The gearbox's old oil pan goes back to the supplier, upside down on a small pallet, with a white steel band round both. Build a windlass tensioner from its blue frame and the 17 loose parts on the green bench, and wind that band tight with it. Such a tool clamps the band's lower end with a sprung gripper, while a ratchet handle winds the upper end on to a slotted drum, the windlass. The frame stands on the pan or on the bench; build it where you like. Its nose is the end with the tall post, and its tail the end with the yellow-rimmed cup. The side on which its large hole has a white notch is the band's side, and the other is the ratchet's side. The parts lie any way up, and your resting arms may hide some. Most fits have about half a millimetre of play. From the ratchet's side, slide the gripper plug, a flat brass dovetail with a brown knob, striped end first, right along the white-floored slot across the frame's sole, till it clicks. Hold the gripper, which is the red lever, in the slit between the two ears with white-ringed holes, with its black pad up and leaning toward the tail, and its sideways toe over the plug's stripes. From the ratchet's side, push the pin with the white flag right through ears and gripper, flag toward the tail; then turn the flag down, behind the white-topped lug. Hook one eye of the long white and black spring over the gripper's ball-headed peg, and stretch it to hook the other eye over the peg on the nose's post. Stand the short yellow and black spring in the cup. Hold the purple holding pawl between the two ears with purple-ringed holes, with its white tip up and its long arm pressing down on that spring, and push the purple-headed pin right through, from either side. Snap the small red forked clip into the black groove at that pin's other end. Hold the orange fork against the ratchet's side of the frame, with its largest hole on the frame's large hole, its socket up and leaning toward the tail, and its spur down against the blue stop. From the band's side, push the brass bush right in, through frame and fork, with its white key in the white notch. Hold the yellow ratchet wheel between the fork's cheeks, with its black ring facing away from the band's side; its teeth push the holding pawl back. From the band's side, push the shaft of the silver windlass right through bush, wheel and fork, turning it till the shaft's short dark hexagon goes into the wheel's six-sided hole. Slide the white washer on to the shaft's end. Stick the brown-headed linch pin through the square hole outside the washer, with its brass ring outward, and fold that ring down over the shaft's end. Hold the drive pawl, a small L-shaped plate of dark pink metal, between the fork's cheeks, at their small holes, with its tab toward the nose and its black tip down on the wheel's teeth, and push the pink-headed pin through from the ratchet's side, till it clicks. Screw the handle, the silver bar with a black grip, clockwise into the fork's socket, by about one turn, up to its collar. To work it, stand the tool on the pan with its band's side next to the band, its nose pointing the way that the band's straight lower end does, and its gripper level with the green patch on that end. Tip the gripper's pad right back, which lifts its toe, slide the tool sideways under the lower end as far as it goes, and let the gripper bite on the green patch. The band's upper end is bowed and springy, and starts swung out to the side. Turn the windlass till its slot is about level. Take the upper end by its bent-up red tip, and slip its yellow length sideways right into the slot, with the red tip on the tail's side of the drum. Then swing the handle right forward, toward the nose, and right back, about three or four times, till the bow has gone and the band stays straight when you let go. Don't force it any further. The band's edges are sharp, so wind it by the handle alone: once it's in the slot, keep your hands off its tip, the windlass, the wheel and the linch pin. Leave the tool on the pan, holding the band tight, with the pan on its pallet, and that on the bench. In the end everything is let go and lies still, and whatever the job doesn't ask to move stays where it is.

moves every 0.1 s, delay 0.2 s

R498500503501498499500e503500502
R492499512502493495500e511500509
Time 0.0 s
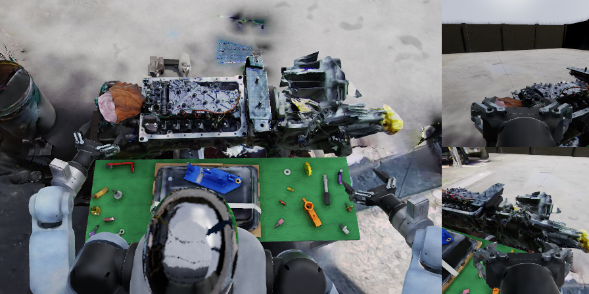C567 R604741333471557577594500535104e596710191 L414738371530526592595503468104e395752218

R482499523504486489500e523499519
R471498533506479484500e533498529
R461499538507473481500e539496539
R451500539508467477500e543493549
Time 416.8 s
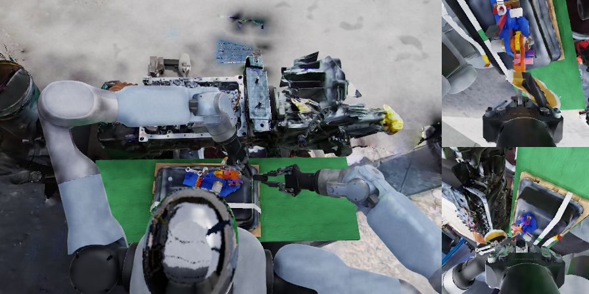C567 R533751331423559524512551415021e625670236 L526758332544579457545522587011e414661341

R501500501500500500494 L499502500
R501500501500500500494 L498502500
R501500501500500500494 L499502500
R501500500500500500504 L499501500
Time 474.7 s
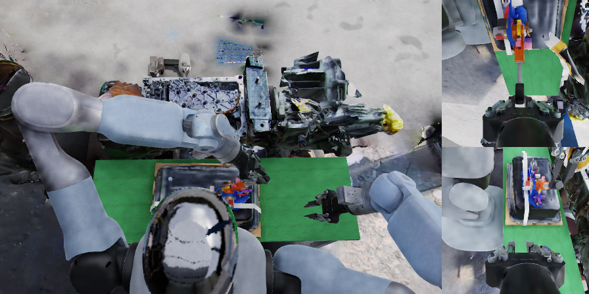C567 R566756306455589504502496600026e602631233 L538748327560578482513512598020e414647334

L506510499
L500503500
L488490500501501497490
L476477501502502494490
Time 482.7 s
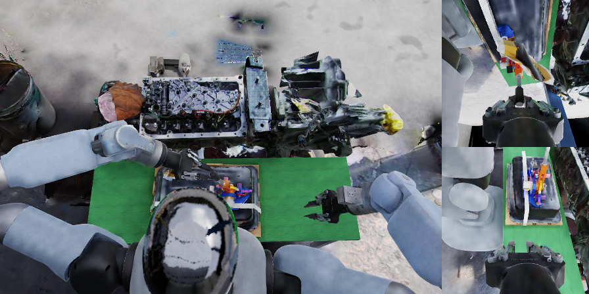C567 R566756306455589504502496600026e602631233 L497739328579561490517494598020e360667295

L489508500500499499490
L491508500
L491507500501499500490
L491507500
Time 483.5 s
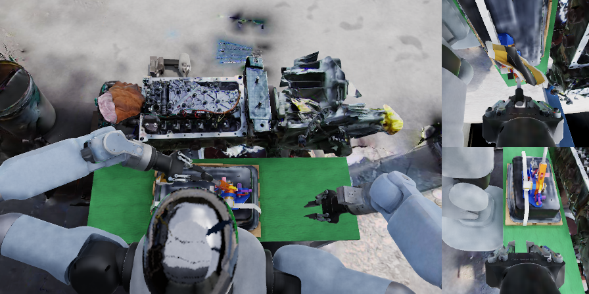C567 R566756306455589504502496600026e602631233 L491742328581558492516491598020e356673288

L498504500
L498504500
L498504500
L498504500
L498504500
L498504500
L511497499499500503490
L524490499497501506490
L521492498499502505490
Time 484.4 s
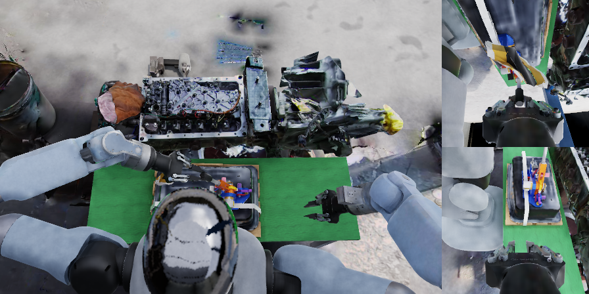C567 R566756306455589504502496600026e602631233 L492741328581558492516492598020e358671291

L522494498499502505490
L530494498497501506490
L525495498498502505490
L525498498498501505490
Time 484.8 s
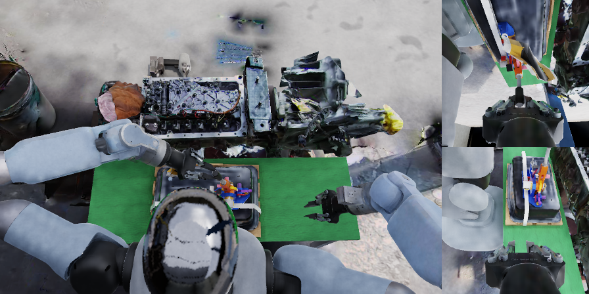C567 R566756306455589504502496600026e602631233 L503737327576564488518497598020e367661302

L531500499497500506490
L525500498499501505490
L525503498498500505490
L531506499497499505490
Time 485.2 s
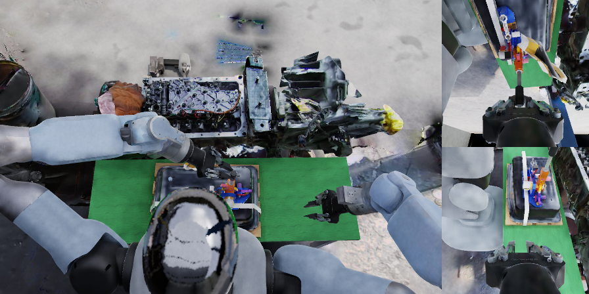C567 R566756306455589504502496600026e602631233 L513737327571569486519501598020e380652315

L525505498498501504490
L524508499498500505490
L529512499497499506490
L524510498498500504490
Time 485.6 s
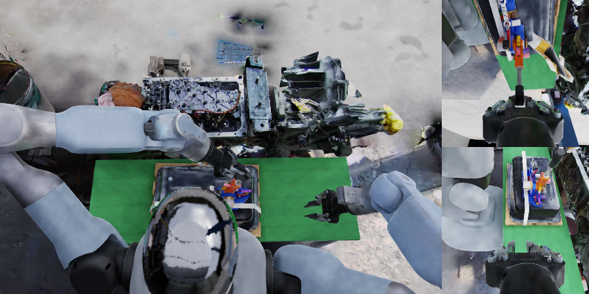C567 R566756306455589504502496600026e602631233 L524739327566573484517506598020e393648324

L521512499498499504490
L522515500498498505490
L522515499498499504490
L513508499
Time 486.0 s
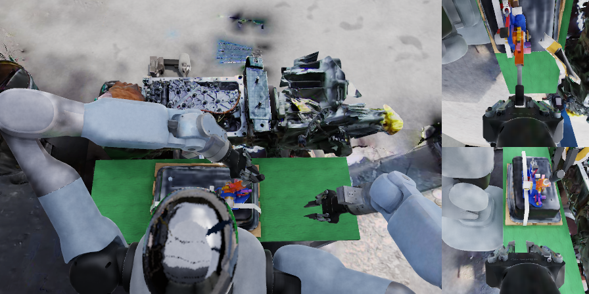C567 R566756306455589504502496600026e602631233 L533745327561577483515510598020e405647330

L509507500499499502490
L510508500
L510509499499500502490
L508507500
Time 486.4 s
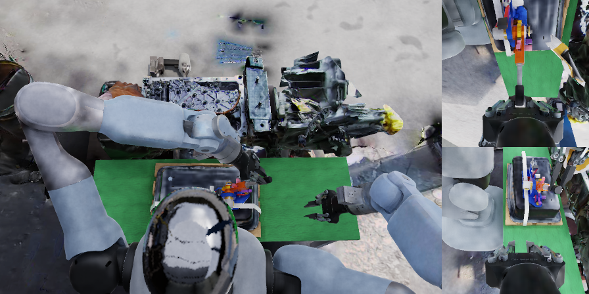C567 R566756306455589504502496600026e602631233 L538749327559579482513512598020e413648334

L507506500499499502490
L507505500
L507505500
L506505500499499501490
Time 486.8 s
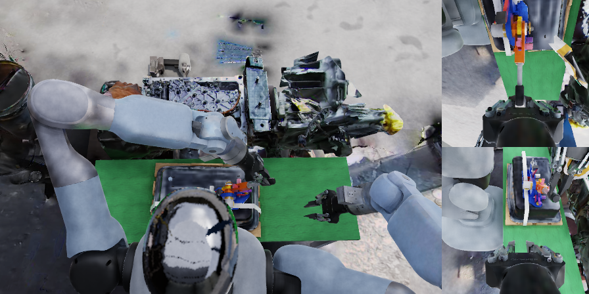C567 R566756306455589504502496600026e602631233 L540752327557580482512514598020e417649336

L506503500
L504501500
L503499500
L502499500
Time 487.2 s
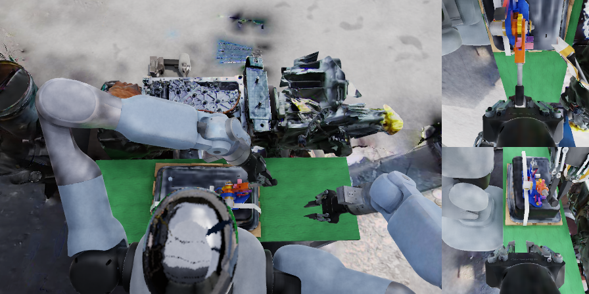C567 R566756306455589504502496600026e602631233 L542753327556581482511515598020e420649337

L502499500
L502499500
L502499500
L502499500
L502499500
L501499500
L499500500
L499500500500500500527
L500500500500500500527
L499501500500500500522
L499501500500500500507
hold
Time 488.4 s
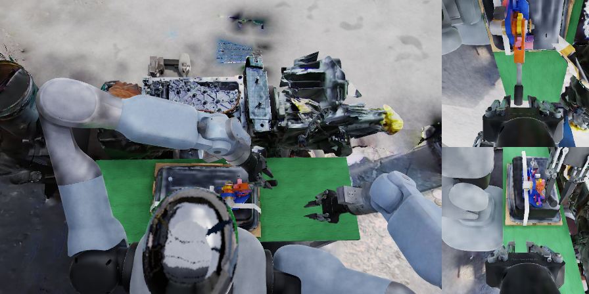C567 R566756306455589504502496600026e602631233 L542753327557580482511515598044e420649337

L498501500
L498501500
L494495501
L490489502
L485480505
L482474506
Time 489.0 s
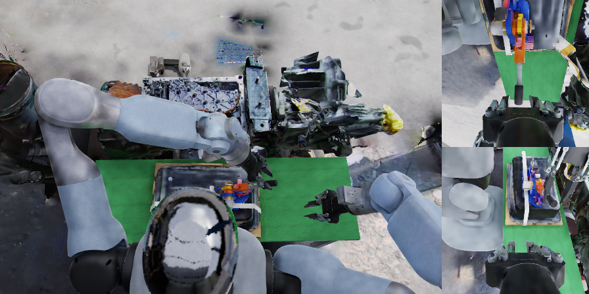C567 R566756306455589504502496600026e602631233 L540751327557580481511515598045e417648336

L476471508
L472472509e474478475
L468478509e475478473
L466483509
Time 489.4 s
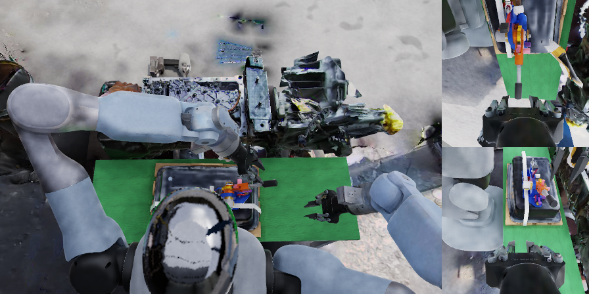C567 R566756306455589504502496600026e602631233 L531741329557580481512515598045e408643329

L476490506
L476493505
L468493505e480491479
L474494505e486489480
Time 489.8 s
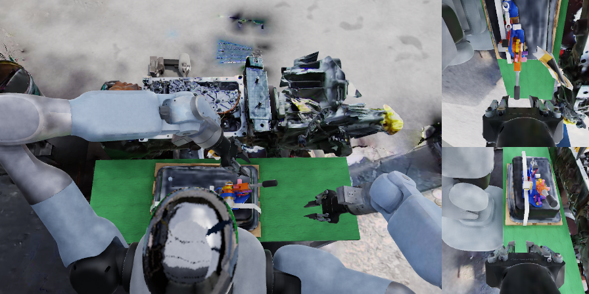C567 R566756306455589504502496600026e602631233 L520736332557580481512515598045e398639321

L476496505
L474498504
L474498505
L485499502
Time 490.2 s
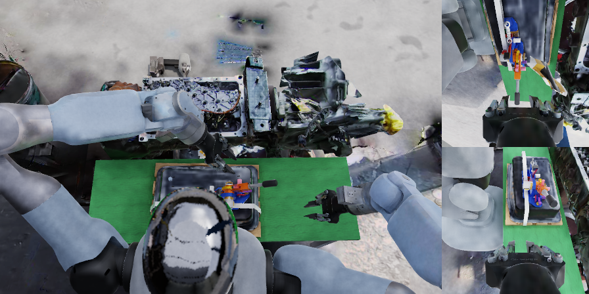C567 R566756306455589504502496600026e602631233 L509734334557580482512514598045e392637314

L489499501e497494491
L487500501e497494490
L486500502
L489500501
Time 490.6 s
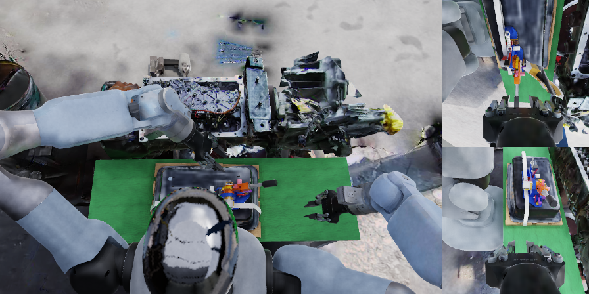C567 R566756306455589504502496600026e602631233 L503733335557580481512514598045e387637310

L491500501
L492500501
L493500500
L492499500
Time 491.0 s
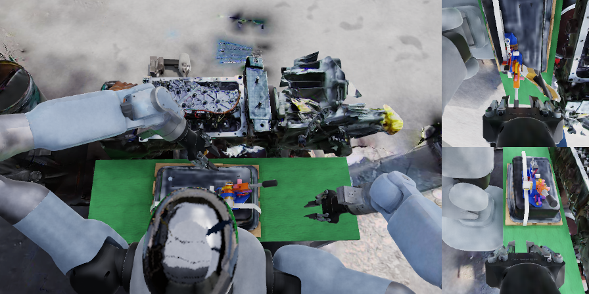C567 R566756306455589504502496600026e602631233 L499734335557580482511515598045e385638307

L493499500
L497500500e502496497
L499500500e504495499
hold
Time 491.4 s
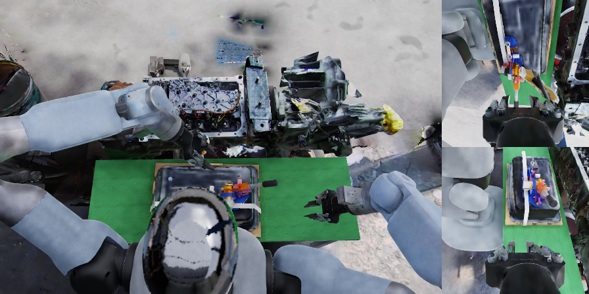C567 R566756306455589504502496600026e602631233 L497733336557580482511514598045e384638306

hold
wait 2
L515500497
L530501495
L522501496
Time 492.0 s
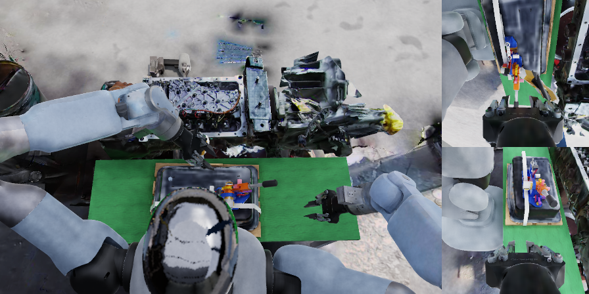C567 R566756306455589504502496600026e602631233 L499733335557580482511515598045e386636307

L521502496
L530503496
L522503495
L522504496500501501500
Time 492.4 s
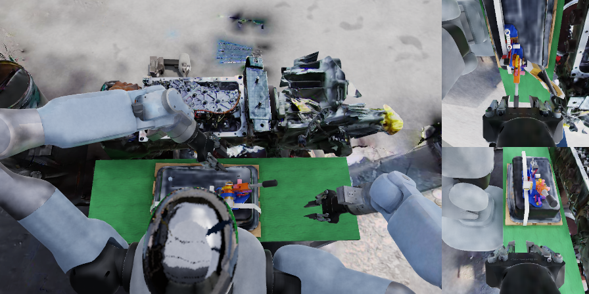C567 R566756306455589504502496600026e602631233 L510734334557580482511515598045e394634312

L530506497e530494514
L522505496
L521506497
L529509496
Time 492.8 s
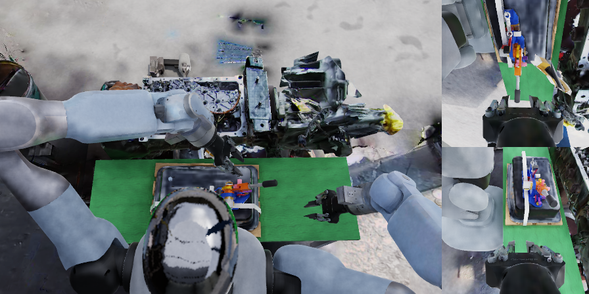C567 R566756306455589504502496600026e602631233 L519736332556581481512515598045e404632318

L522508494
L520510495
L526515496
L519512494
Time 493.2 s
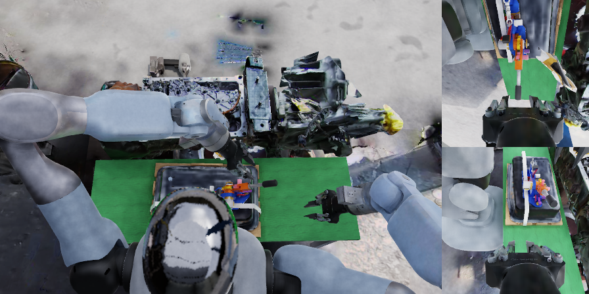C567 R566756306455589504502496600026e602631233 L528739331556581482511514598045e412632322

L515513495
L517515497e511517517
L515516494e509520519
L512513496
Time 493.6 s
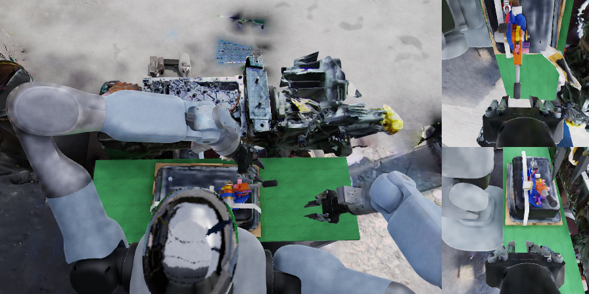C567 R566756306455589504502496600026e602631233 L536745329556581482511514598045e418635327

L510511497
L507508498
L506507498e500515510
L506506499e498517511
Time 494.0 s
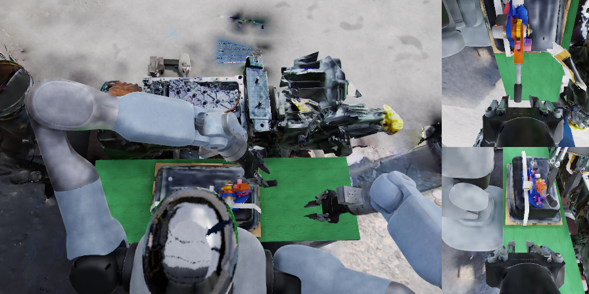C567 R566756306455589504502496600026e602631233 L539750327556581481512515598045e421641332

L505506498
L505505499
L505506499
L506506499e501513508
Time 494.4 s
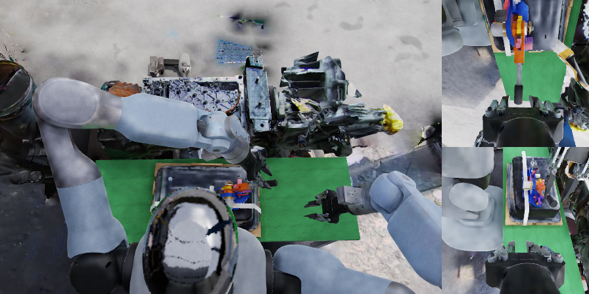C567 R566756306455589504502496600026e602631233 L541753327556581481512515598045e422645335

L504504500e498514508
L502501500
hold
L501499502500499500460
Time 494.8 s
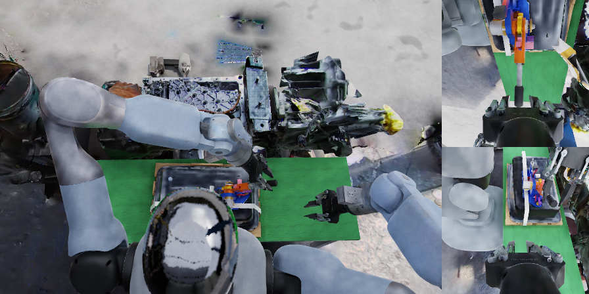C567 R566756306455589504502496600026e602631233 L542754326556581481512515598045e422648337

L501500501500499501460
L500500500500500500467
L500500501500500500482
L500500501500500500482
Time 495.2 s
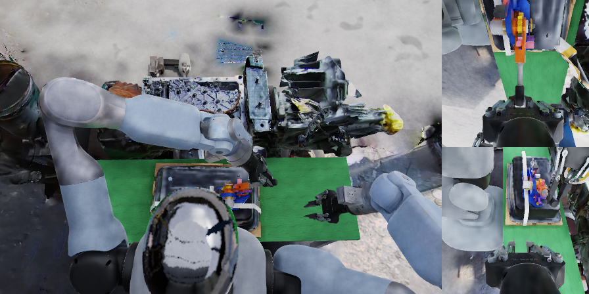C567 R566756306455589504502496600026e602631233 L542754326556581481511515598020e422648337

L501500501500500500482
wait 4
L492489501501501498490
L485478501502502495490
L480475500502502494490
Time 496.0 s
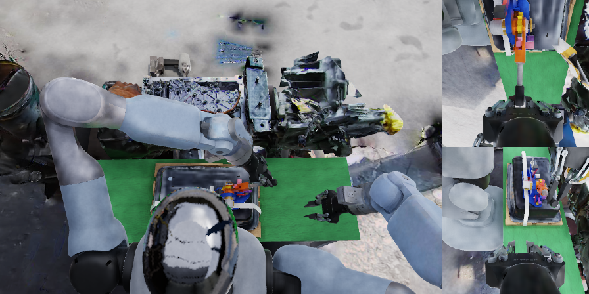C567 R566756306455589504502496600026e602631233 L542753327556581481512515598020e419647336

L480479499502502495490
L479482500502501495490
L479483500502501495490
L483488499502501497490
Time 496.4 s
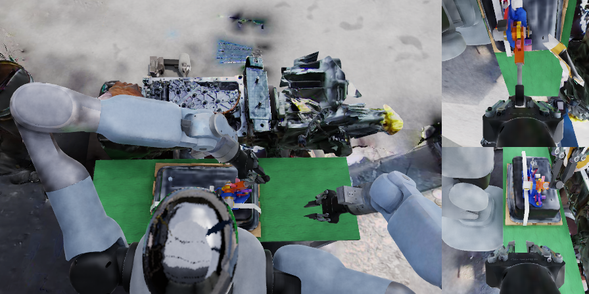C567 R566756306455589504502496600026e602631233 L534745327562577482516511598020e408646331

L488493499
L492495499501501498490
L492495499
L492496499
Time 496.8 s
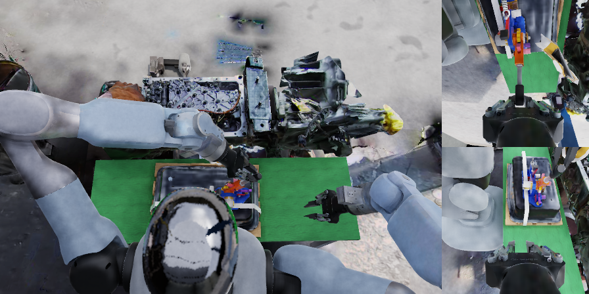C567 R566756306455589504502496600026e602631233 L528741327564575483517508598020e400645327

L493496499501500499490
L494496499
L496497499
L498499499
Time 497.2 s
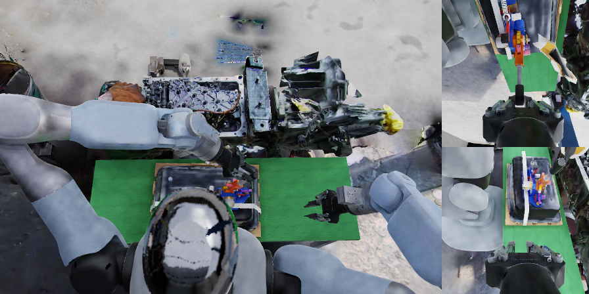C567 R566756306455589504502496600026e602631233 L526740327565574483517507598020e397646325

hold
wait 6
L497498499500501499490
L495497499
L496498500
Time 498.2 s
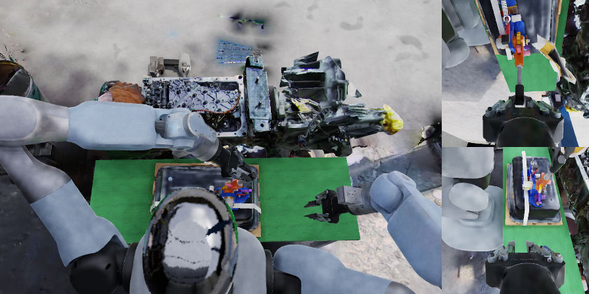C567 R566756306455589504502496600026e602631233 L525740327565574483518507598020e395646324

L495498500500500499490
L494497500
L495498500500500499490
L495498499501500499490
